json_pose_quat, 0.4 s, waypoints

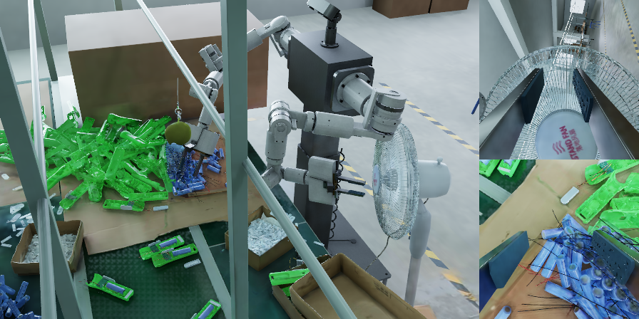R 546 -77 115, 47 33 -81, 56 -83 -1, 72. L 92 451 284, -59 79 18, 2 23 -97, 32. Camera 912 1537 1289, -28 -78 -56, -94 34 0
{"right": {"position": [0.546, -0.077, 0.115], "rotation": [0.095, -0.910, -0.280, -0.290], "gripper": 0.072}, "left": {"position": [0.092, 0.451, 0.284], "rotation": [0.745, -0.592, -0.249, 0.183], "gripper": 0.032}}

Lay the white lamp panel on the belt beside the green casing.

{"left": {"position": [0.036, 0.427, 0.350], "rotation": [0.770, -0.510, -0.224, 0.312], "gripper": 0.030}}
